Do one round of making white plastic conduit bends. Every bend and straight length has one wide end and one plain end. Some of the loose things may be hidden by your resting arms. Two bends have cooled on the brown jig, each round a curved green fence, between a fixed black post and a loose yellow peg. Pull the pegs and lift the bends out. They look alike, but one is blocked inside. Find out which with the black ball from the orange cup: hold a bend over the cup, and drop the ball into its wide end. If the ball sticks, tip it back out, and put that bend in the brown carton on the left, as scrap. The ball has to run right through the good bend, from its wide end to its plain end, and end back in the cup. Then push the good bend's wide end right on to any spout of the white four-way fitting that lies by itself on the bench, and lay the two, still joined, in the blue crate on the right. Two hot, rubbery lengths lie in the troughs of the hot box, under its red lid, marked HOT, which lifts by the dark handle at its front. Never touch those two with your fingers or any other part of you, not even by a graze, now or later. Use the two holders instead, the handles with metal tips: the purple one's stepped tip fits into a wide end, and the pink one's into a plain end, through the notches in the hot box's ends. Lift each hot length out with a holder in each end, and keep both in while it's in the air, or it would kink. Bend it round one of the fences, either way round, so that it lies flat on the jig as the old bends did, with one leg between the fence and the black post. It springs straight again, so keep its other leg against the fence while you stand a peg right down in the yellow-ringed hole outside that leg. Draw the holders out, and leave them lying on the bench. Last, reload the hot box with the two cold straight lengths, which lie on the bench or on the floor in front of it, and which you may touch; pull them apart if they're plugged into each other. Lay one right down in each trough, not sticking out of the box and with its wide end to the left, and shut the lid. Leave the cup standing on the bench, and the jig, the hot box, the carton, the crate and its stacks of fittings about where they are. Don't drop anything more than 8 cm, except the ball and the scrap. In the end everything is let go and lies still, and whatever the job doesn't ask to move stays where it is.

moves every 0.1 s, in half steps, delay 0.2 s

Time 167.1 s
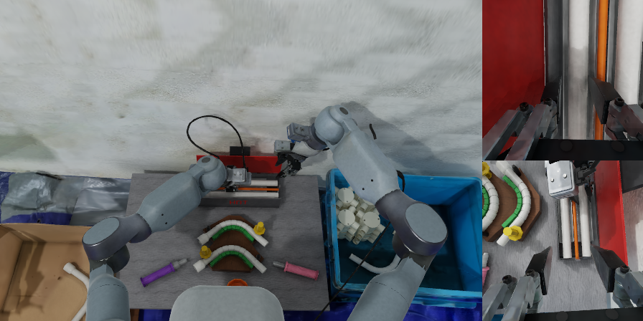C560 R533791405460591499501502600044e602716324 L506834419531588536499538407029e420752327

L508428475
L509428482503478485540
L498434488506452472540
L507466487505470481540
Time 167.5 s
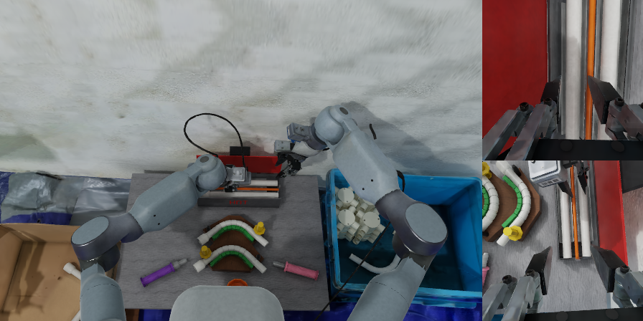C560 R533791405460591499501502600044e602716324 L505823415531588537503538408035e414748327

L498464491506462492540e745758319
L496440495510446487530e833826257
L458438499516444469517e831900191
L455462493512462477505e836942177
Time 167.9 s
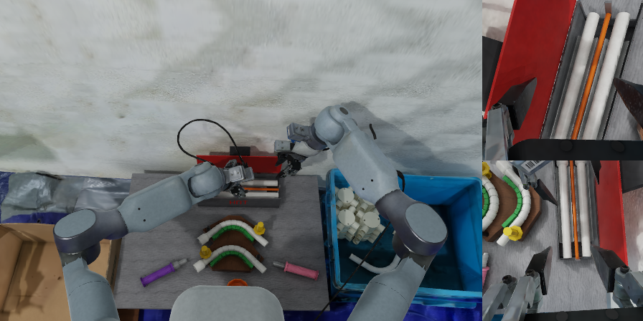C560 R533791405460591499501502600044e602716324 L511813413539579546529537412089e405739328

L485496479500490490500e868938198
L514492491e894920220
L504494502e895918222
L503496500e895918222
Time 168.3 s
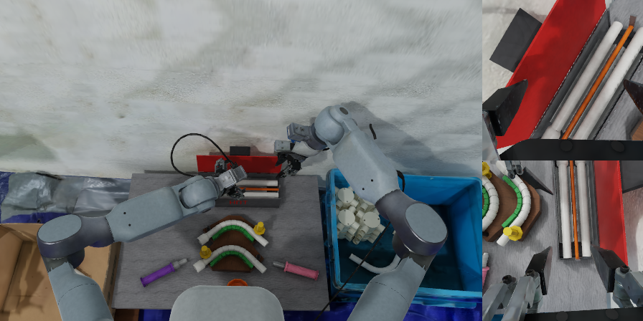C560 R533791405460591499501502600044e602716324 L505807413537572558550537422100e398737325

L503496500e895918222
L503496500e895918222
Le895918222
Le895918222
Le895918222
Le894918220
Le894918220
L501488502501484492500
L501476504502468483500
L504472499504462479500
L507470496502458477500e518536493
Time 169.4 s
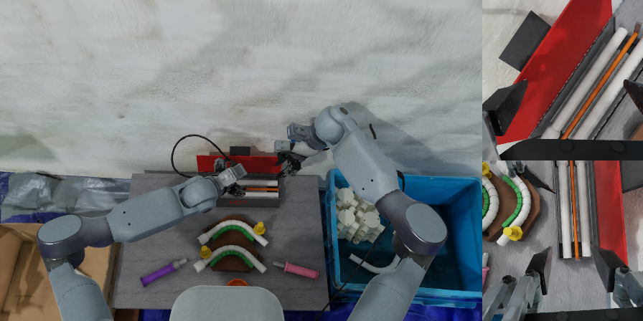C560 R533791405460591499501502600044e602716324 L504805414535570562559535427100e399738325

L509470495503458475500e524528501
L508464501504458476500
L506470498501458476500
L509468498503456475500
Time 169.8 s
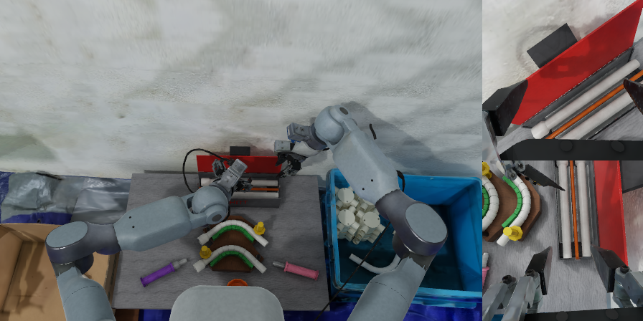C560 R533791405460591499501502600044e602716324 L503797415524563574584525451100e403745323

L506468498503456475500e550524511
L507470496501458476500e553518514
L504472502502464483500
L504482502500472484500
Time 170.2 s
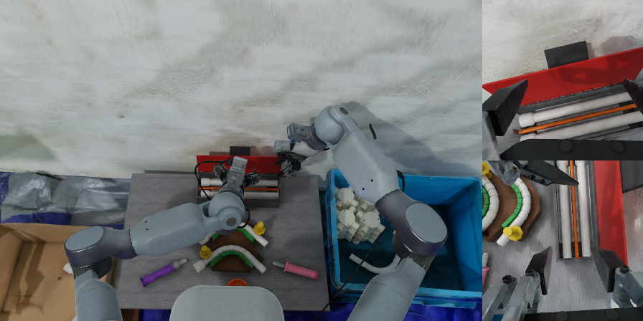C560 R533791405460591499501502600044e602716324 L504790415510558581598508482100e412753324

L498496501499484493500
L497504500
L499506498
L497506500
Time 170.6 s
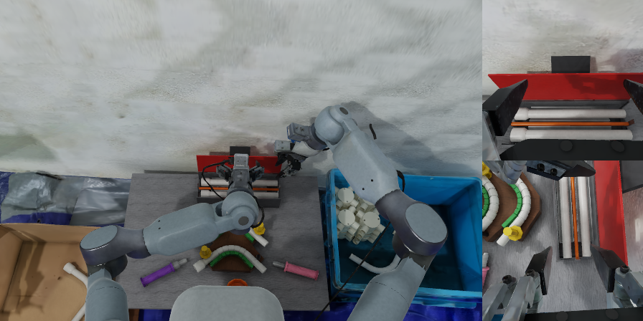C560 R533791405460591499501502600044e602716324 L504786415502557582600500498100e419755325

L499506498
L499506498
hold
hold
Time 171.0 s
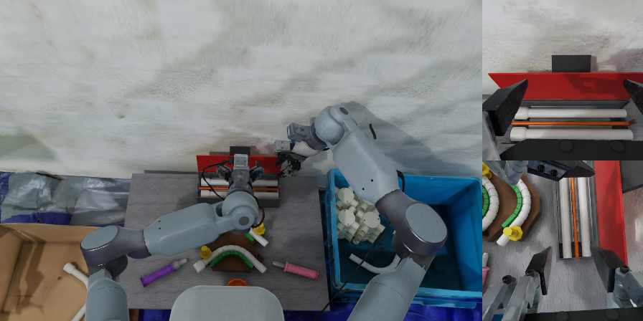C560 R533791405460591499501502600044e602716324 L504787415501557582600500499100e419756325

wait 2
L500520526
L502538550
L496552565
L496554571
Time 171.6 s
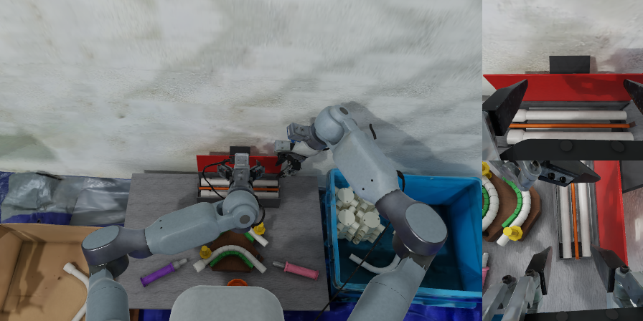C560 R533791405460591499501502600044e602716324 L505789418502557582600500498100e420756325

L495550566
L494546559
L495532548
L493524536
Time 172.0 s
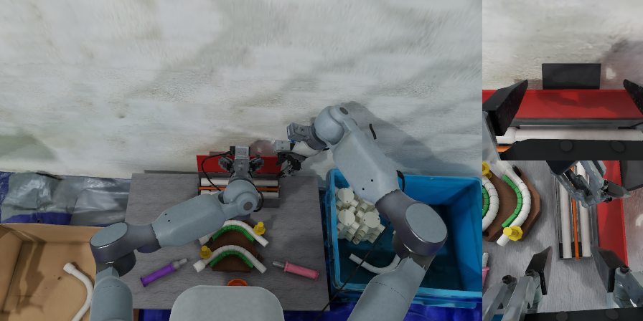C560 R533791405460591499501502600044e602716324 L505800430502557582600500498100e424756327

L496510521501500502460
L499502508500500500460
L501496502502500499466
L503494500502502499484
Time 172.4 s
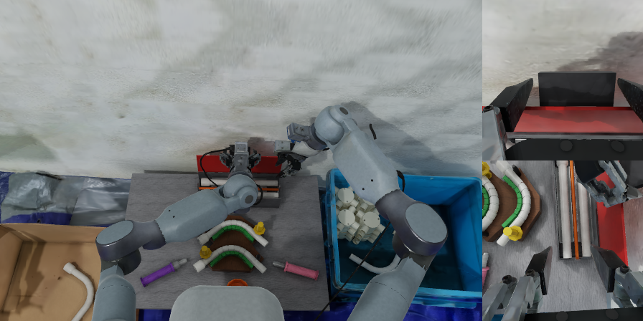C560 R533791405460591499501502600044e602716324 L504804436501557582600500499080e427756327

L501494502502500499486
L501496502500500500486
L501496502500500500486
L503492475
L501488448
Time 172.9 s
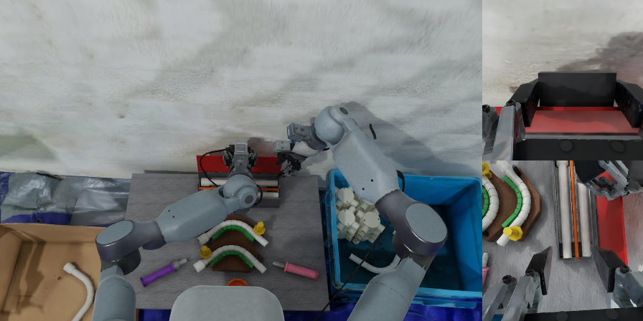C560 R533791405460591499501502600044e602716324 L504804436501557582600500499070e427756327

L502494429
L503502425
L502512423
L502520423
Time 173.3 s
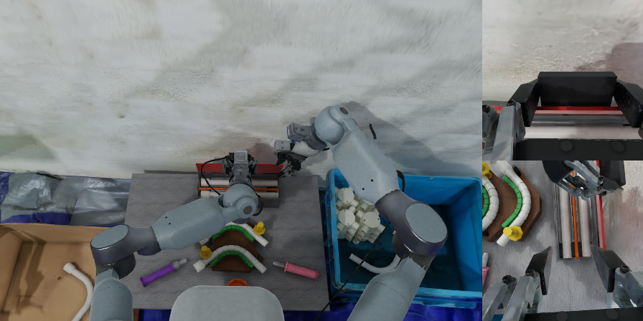C560 R533791405460591499501502600044e602716324 L504803426501557582600500499070e423758325

L503532428e484538464
L503542431e487540462
L501554432
L502562436
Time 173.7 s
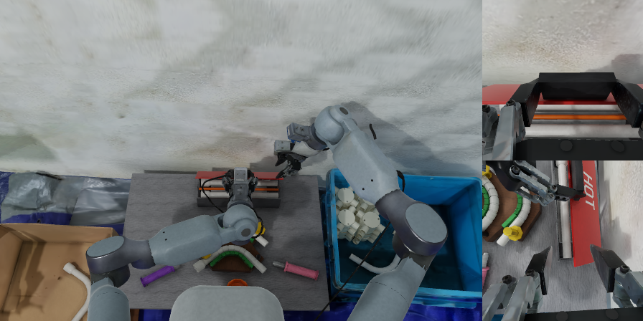C560 R533791405460591499501502600044e602716324 L504807413501556583600500499070e420763319

L502574442
L501582448
L501576458e499532464
L502566470e503530469
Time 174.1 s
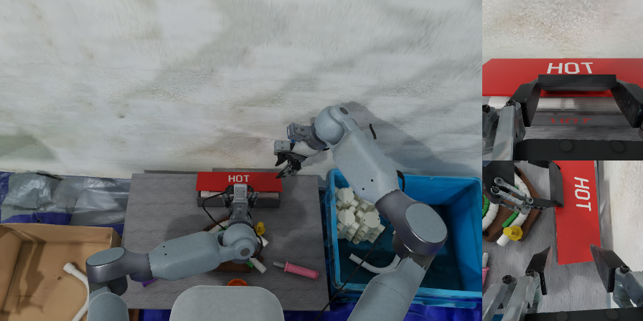C560 R533791405460591499501502600044e602716324 L504816404501555584600500500070e419769314

L501558479
L500556482
L501540486497502500531
L501524489497502500531
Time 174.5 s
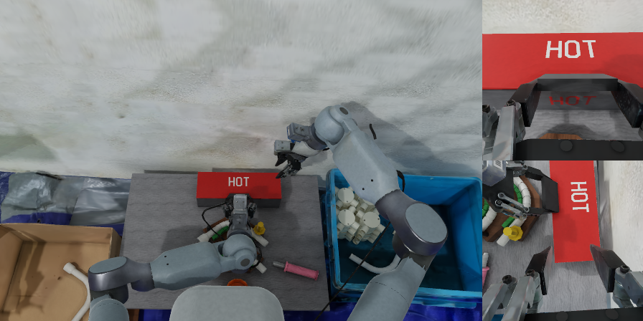C560 R533791405460591499501502600044e602716324 L504825400501556583600500499070e419773309

L498514491497500503524
L496508495498500501508
L497506497
L497506497
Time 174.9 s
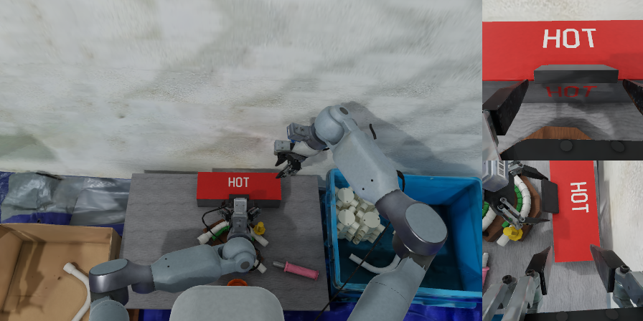C560 R533791405460591499501502600044e602716324 L505828399502556583600499499099e419774308

L497506497
L499504498
hold
hold
hold
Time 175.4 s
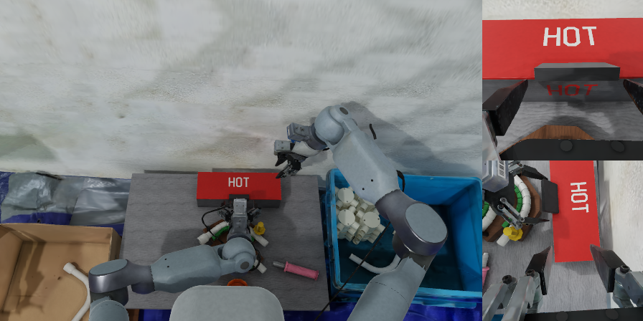C560 R533791405460591499501502600044e602716324 L504829398502557582600500498100e419774308

hold
L500482482
L499462464
L506442444
L507432435
L510442446e496518473
L510456461e502524470
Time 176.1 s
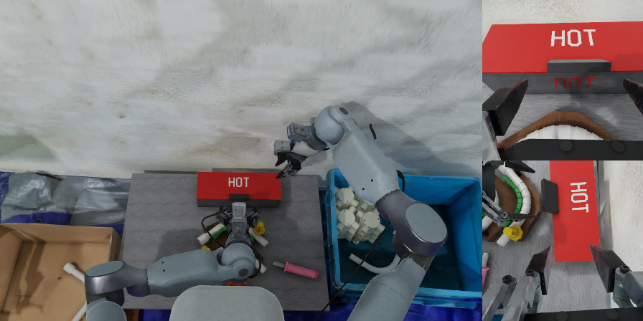C560 R533791405460591499501502600044e602716324 L503821391500557582600501499100e416774307

L504478479
L505486493
L501492502
L501494502
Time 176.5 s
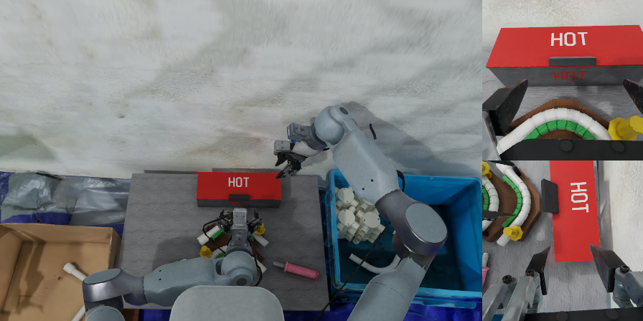C560 R533791405460591499501502600044e602716324 L504815384501557582600500498100e416776303

L501496502
L501496502
L502496499
hold
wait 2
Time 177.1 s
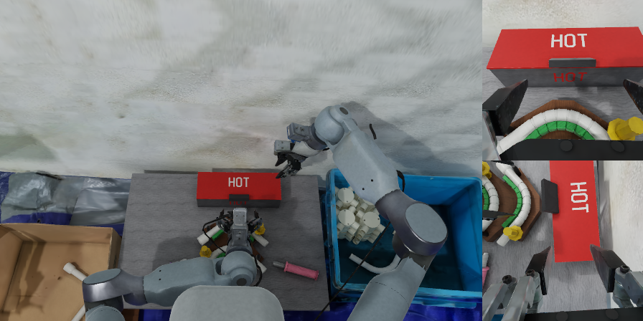C560 R533791405460591499501502600044e602716324 L504814384501557582600500498100e416776303

hold
hold
hold
hold
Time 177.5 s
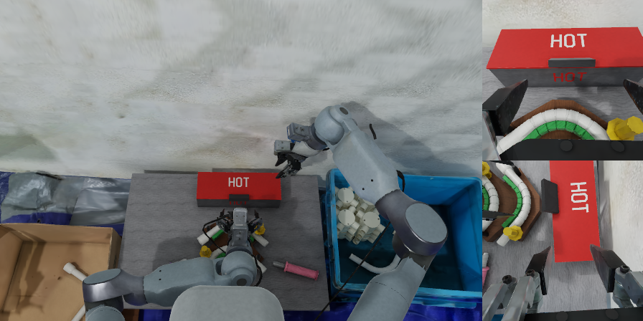C560 R533791405460591499501502600044e602716324 L504814384502557582600500498100e416776303

hold
hold
hold
hold
